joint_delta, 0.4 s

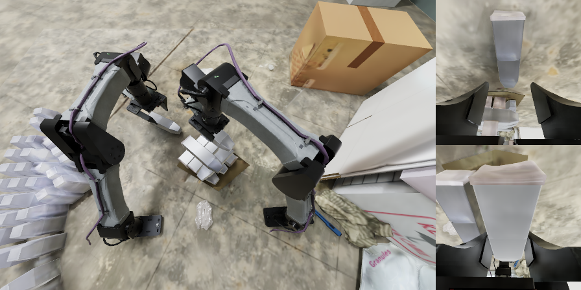R joints 43 127 131 -83 -1 -4, 315 -17 168, 13 14 -98, 73 -69 0, 49. L joints -7 139 136 -84 -5 -67, 458 232 102, 6 8 -99, 86 -51 1, 79. Camera 96 -5 613, 37 -5 -93, -6 -100 3

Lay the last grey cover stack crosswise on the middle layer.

R500500500500500500486 L502513493507497498501
